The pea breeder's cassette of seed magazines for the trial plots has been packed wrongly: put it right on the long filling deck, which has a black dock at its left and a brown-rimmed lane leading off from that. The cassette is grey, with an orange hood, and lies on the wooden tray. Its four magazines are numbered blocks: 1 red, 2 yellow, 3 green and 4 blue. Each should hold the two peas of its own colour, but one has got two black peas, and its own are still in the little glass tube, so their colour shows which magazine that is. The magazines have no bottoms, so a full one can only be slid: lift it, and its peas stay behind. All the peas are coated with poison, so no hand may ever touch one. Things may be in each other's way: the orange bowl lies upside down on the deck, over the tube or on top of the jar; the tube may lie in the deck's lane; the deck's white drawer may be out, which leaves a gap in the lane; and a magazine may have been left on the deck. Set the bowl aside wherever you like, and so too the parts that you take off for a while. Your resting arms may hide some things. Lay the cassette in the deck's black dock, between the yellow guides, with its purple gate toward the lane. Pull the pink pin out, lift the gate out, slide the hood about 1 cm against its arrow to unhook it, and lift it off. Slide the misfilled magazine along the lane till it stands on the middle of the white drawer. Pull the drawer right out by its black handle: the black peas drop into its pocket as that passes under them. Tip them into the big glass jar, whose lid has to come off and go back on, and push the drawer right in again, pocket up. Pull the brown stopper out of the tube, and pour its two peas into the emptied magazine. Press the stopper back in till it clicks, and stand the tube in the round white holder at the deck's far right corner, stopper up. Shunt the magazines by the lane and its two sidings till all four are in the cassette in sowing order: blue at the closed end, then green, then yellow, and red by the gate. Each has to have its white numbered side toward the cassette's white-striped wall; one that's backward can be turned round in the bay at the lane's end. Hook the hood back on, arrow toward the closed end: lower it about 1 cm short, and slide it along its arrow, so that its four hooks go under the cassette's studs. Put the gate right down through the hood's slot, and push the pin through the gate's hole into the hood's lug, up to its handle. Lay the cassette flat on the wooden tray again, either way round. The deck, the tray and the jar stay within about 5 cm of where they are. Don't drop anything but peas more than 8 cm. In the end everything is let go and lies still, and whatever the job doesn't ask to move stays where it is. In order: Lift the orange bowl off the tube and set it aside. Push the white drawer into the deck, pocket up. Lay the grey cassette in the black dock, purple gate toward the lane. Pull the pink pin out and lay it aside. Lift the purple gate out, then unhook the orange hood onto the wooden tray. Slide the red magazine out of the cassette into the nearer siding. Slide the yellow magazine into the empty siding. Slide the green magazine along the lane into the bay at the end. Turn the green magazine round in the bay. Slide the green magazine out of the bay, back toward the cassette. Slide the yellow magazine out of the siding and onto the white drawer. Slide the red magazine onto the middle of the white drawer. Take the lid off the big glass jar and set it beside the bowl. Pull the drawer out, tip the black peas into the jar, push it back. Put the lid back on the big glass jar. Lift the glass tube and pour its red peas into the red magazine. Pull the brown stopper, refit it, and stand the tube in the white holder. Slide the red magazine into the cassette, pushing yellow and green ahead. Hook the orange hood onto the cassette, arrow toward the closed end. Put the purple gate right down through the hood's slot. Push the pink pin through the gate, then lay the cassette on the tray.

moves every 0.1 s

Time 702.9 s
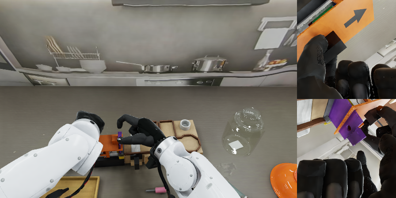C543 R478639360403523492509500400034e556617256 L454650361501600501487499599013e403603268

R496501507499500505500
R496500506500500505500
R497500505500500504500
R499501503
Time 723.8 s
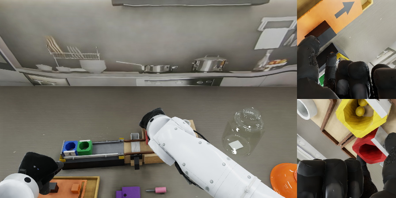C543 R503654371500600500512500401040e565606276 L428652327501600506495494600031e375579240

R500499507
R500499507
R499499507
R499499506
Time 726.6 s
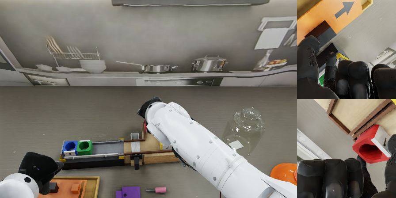C543 R502654384500600500512500401051e557601283 L428652327501600506495494600031e375579240

hold
hold
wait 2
R505486494
R509471487
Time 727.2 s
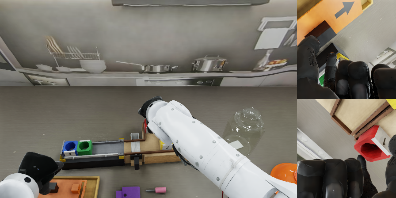C543 R503650382500600500512500401052e560601282 L428652327501600506495494600031e375579240

R514479480
R516494475
R517505474
R509503485
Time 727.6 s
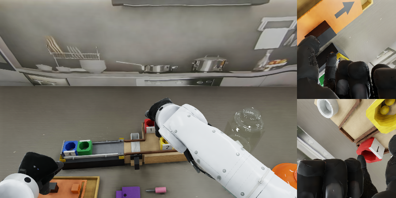C543 R509647374500600500513500401052e570603276 L428652327501600506495494600031e375579240

R507502488500500500505
R508501488500500500505
R509502488
R506502490
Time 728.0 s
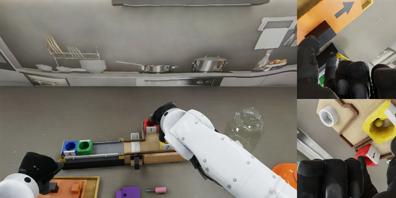C543 R512647370500600500513500401056e574604273 L428652327501600506495494600031e375579240

R505501491
R505501492
R505502493
R504502494
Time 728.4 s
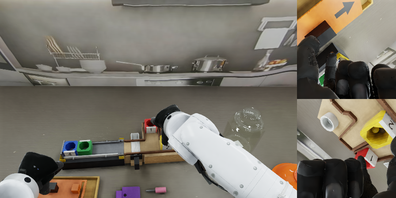C543 R514647367500600500513500401056e576605271 L428652327501600506495494600031e375579240

R504502493
R503501495
R502501498
hold
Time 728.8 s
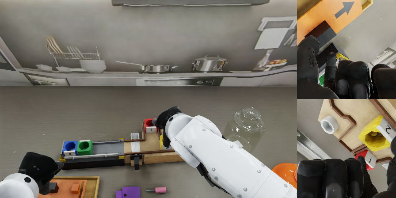C543 R515647366500600500513500401056e577605270 L428652327501600506495494600031e375579240

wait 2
R500509499
R500517499
R500514498
R499512498
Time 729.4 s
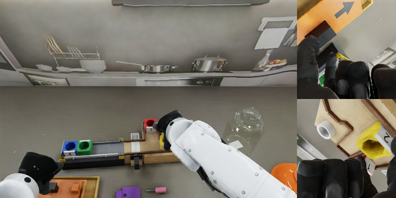C543 R516651365500600500512500401056e577605269 L428652327501600506495494600031e375579240

R498511500
R498513499
R498508499
R498504499500500500460
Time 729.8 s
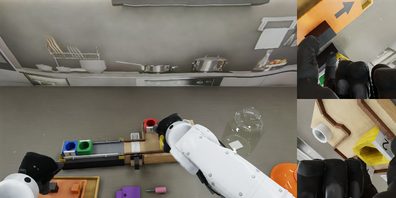C543 R516655365500600500512500401048e576606269 L428652327501600506495494600031e375579240

R498501499500500500460
R498501499500499500465
R498501499500499500465
R498501499500500500465
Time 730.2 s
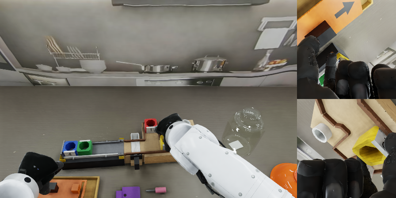C543 R516655365500600500512500401040e576606268 L428652327501600506495494600031e375579240

R502501499
R505500499
R507500500
R507499500
R506499500
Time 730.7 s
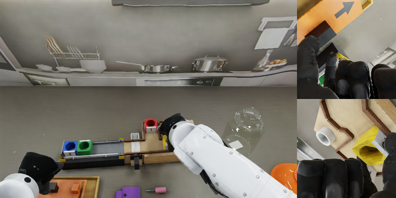C543 R519655365500600500512500401040e578606268 L428652327501600506495494600031e375579240

R504500500
hold
hold
hold
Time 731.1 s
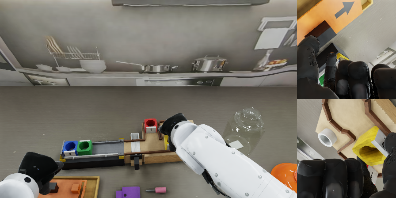C543 R519655366500600500512500401040e578605268 L428652327501600506495494600031e375579240

hold
hold
hold
hold
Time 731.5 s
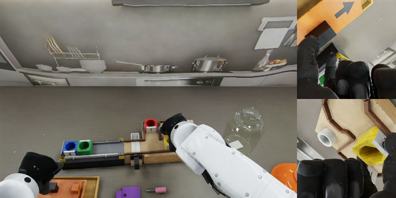C543 R519655365500600500512500401040e578605268 L428652327501600506495494600031e375579240

hold
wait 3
R499500503
R499500506
R499499507
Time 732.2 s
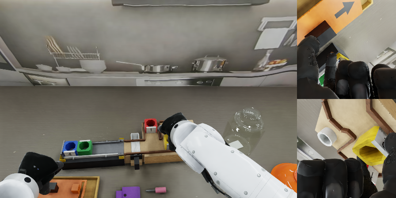C543 R519655367500600500513500401040e578605268 L428652327501600506495494600031e375579240

R499499507
R499499508
R499499508
R499499508
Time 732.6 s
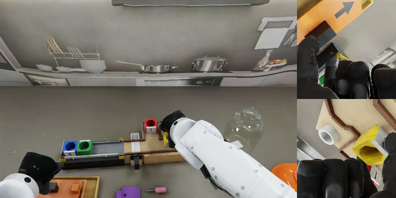C543 R519655369500600500512500401040e577605270 L428652327501600506495494600031e375579240

R498499508
R498499507
R499499507
R499499508
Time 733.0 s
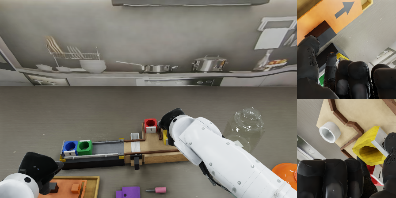C543 R519655372500600500513500401040e575605272 L428652327501600506495494600031e375579240

R499499508
R498499508
R498499508
R498499507
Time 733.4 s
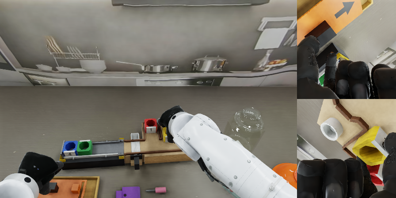C543 R518655374500600500512500401040e573604273 L428652327501600506495494600031e375579240

R499498507
R499498508
R498498508
R498499508
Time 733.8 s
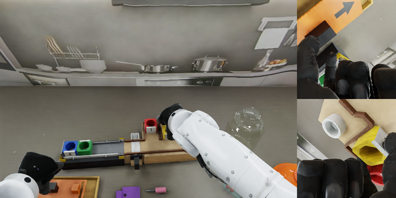C543 R518655377500600500512500401040e572603275 L428652327501600506495494600031e375579240

R498499508
R499499507
R498498507
R498498508
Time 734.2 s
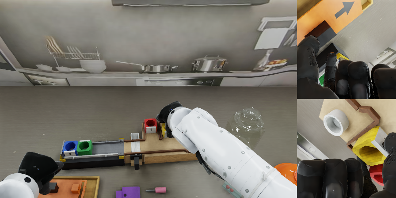C543 R518655379501600500512500401040e570603277 L428652327501600506495494600031e375579240

R498498508
R499499508
R498499508
R498499507
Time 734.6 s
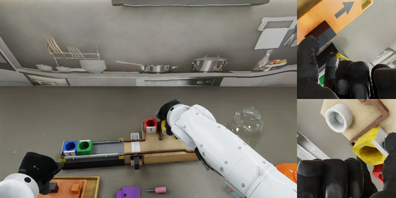C543 R518655382500600500512500401040e569602279 L428652327501600506495494600031e375579240

R498498507
R499499508
R498498508
R498498504
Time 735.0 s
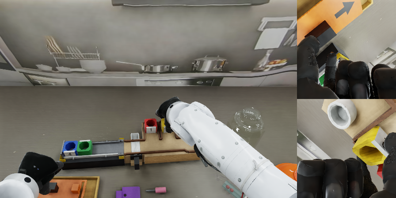C543 R518654385501600500512500401040e567601280 L428652327501600506495494600031e375579240

R498499502
hold
hold
R499499501
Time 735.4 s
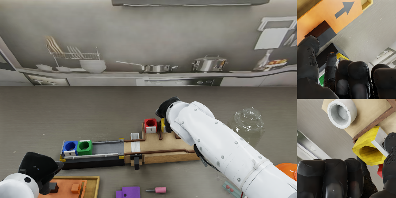C543 R517654385500600500512500401040e567601281 L428652327501600506495494600031e375579240

R499498501
hold
hold
hold
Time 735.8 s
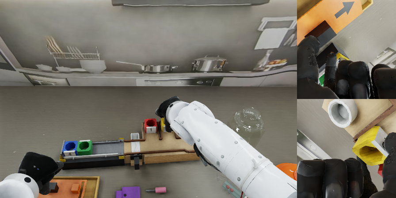C543 R517654385500600500512500401040e567601281 L428652327501600506495494600031e375579240

hold
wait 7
R500500500500500500521
R500501500500500500521
R500500500500500500516
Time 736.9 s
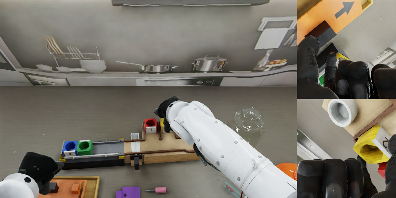C543 R517654385500600500512500401051e567601281 L428652327501600506495494600031e375579240

hold
hold
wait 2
R489486496
R478471492
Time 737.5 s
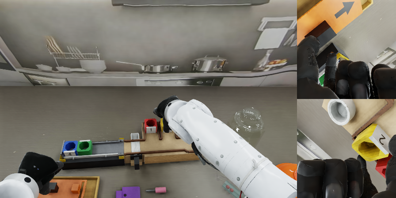C543 R515651384501600499512499401052e566601281 L428652327501600506495494600031e375579240

R467476490
R464491489
R464502486
R478502491
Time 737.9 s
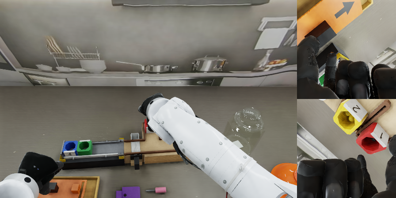C543 R502646380500600500513500401052e561602282 L428652327501600506495494600031e375579240

R477501491
R473502490
R463502486
R478503490
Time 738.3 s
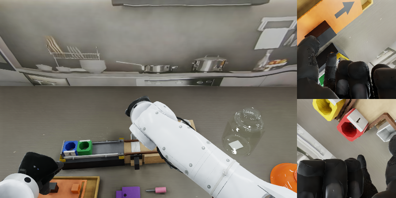C543 R492646376500600500512500401052e556603282 L428652327501600506495494600031e375579240

R478503491
R473502490
R463501486
R478501491
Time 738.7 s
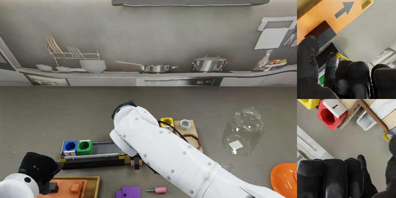C543 R480646371500600500513500401052e548603282 L428652327501600506495494600031e375579240

R479502492500500500505
R474502490500500500505
R464501486
R478501492
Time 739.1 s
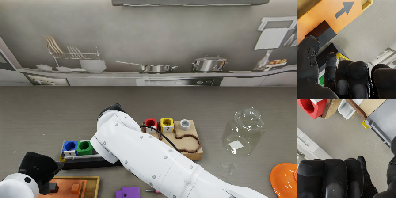C543 R469647367500600500513500401056e541603282 L428652327501600506495494600031e375579240

R479501492
R474501491
R466501487
R478501492
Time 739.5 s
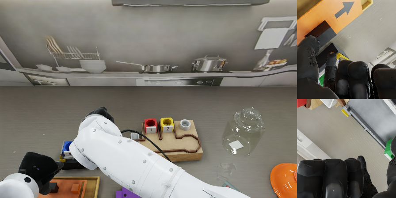C543 R459647363499600500513500401056e533601281 L428652327501600506495494600031e375579240

R484501494
R485501495
R483501494
R487501495
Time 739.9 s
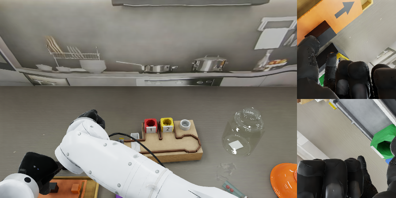C543 R452647361500600500513500401056e528600281 L428652327501600506495494600031e375579240

R491500497
R492500498
R493500498
R493500498e496494505
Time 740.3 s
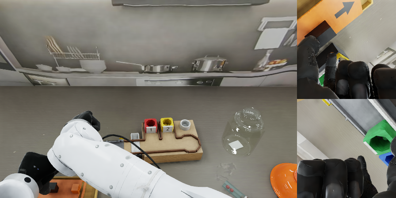C543 R449647360500600499513499401056e525599280 L428652327501600506495494600031e375579240

R493500498e496493505
R494499500
R496500499
hold
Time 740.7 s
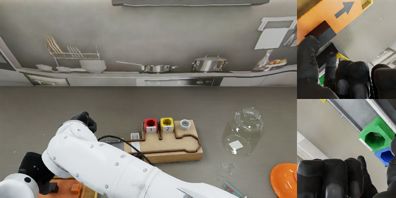C543 R447647359500600500513500401056e524597281 L428652327501600506495494600031e375579240

hold
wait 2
R500508501
R500516501
R501520499
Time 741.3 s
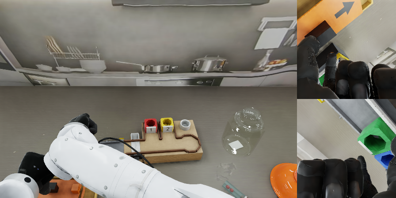C543 R447651360500600501513501401056e523597281 L428652327501600506495494600031e375579240

R501521498
R500513498500500499460
R500505498500501499460
R499500499500500500465
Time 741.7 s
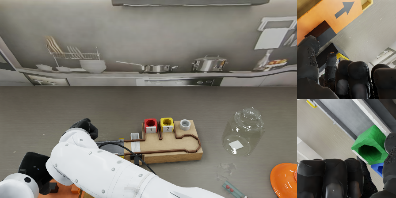C543 R447655359500600501513501401040e522598280 L428652327501600506495494600031e375579240

R500500500499500500465
R501501500499500500465
R516500501
R530500502
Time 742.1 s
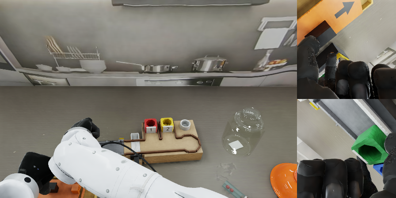C543 R450654360500600500513500401040e525599280 L428652327501600506495494600031e375579240

R539502504
R538501503e539509503
R536500502e538507503
R537500503
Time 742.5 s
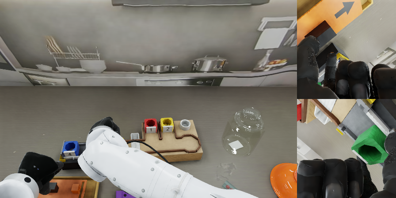C543 R466655361500600500513500401040e541603281 L428652327501600506495494600031e375579240

R537500503
R537500503
R538500503
R538500503
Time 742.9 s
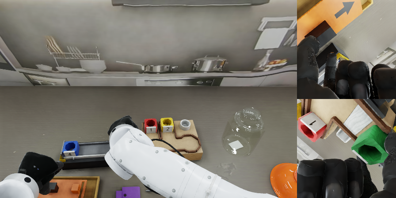C543 R480655362500600500513500401040e554605280 L428652327501600506495494600031e375579240

R538500503
R537500503
R537500503
R537500503
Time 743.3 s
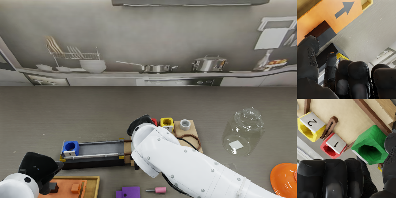C543 R495655364500600500513500401040e565604277 L428652327501600506495494600031e375579240

R538500503
R538500503
R538500503
R538499503
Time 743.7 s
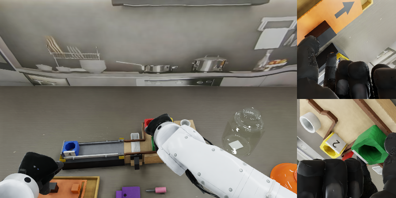C543 R510655365500600500513500401040e576603274 L428652327501600506495494600031e375579240

R538499503
R538499503
R523500502
R521500502
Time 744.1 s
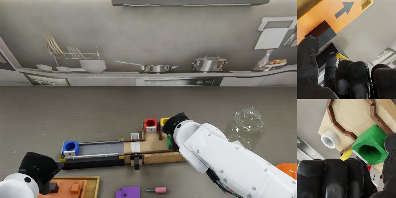C543 R522654366500600500513500401040e583601271 L428652327501600506495494600031e375579240

R521500501
R526500502
R514500501
R511500501
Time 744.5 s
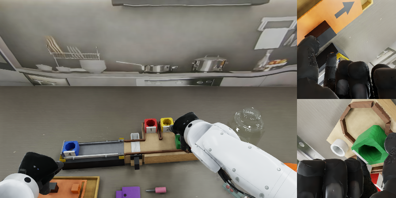C543 R529654367500600500513500401040e587599269 L428652327501600506495494600031e375579240

R511500500
R514500501
R510500500
R509500500
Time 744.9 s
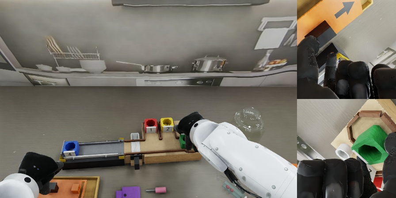C543 R533654367500600500513500401040e589598268 L428652327501600506495494600031e375579240

R508500500
R509500501
R509500501
R507500500
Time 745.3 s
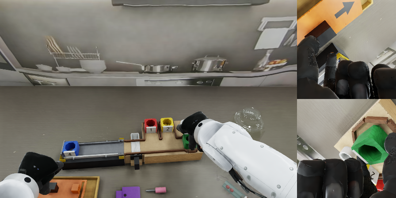C543 R535654367500600500513500401040e590598267 L428652327501600506495494600031e375579240

R503500500
hold
hold
hold
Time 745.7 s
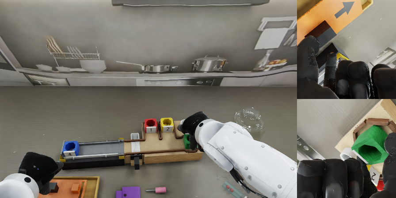C543 R536654367500600500513500401040e591597267 L428652327501600506495494600031e375579240

hold
hold
hold
R500501500500493500490
R500502500500486500490
